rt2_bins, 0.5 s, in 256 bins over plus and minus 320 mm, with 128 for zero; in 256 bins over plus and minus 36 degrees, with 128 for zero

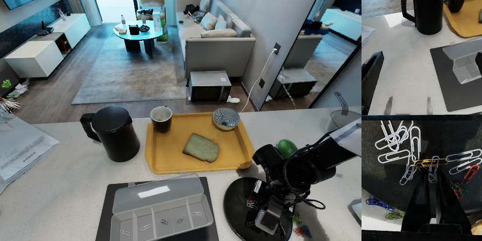R 320 -231 21, 2 -2 -100, 58 82 -1, 7. L 148 322 285, 96 -8 -26, -10 -99 -8, 101. Camera 170 37 573, 68 -1 -74, 0 -100 0

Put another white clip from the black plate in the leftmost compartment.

0 128 128 141 128 129 128 255 128 128 128 128 128 128 0
